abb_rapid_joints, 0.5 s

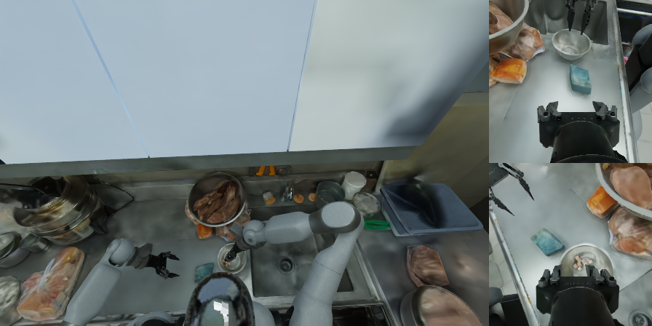R joints 56 63 -103 121 129 -29 9, 333 24 471, 4 43 -90, 82 -53 -22, 49. L joints 109 -17 -66 -115 -26 24 77, 298 270 458, 3 -60 -80, -98 -16 9, 77. Camera -65 -51 1569, 68 -3 -73, -5 -100 -1
T_ROB_R: MoveAbsJ [55.7,62.7,-102.5,121.2,129.4,-29.4,8.8], vmax, fine, tool0;
T_ROB_R: g_MoveTo 49.5;
T_ROB_L: MoveAbsJ [108.9,-17.0,-65.8,-115.2,-25.8,24.3,77.3], vmax, fine, tool0;
T_ROB_L: g_MoveTo 77.2;

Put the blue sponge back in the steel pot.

T_ROB_R: MoveAbsJ [55.1,77.6,-99.0,111.3,107.6,-28.4,-14.6], vmax, fine, tool0;
T_ROB_R: g_MoveTo 50.3;
T_ROB_L: MoveAbsJ [121.4,-27.8,-91.2,-107.4,-25.5,20.0,85.7], vmax, fine, tool0;
T_ROB_L: g_MoveTo 78.2;
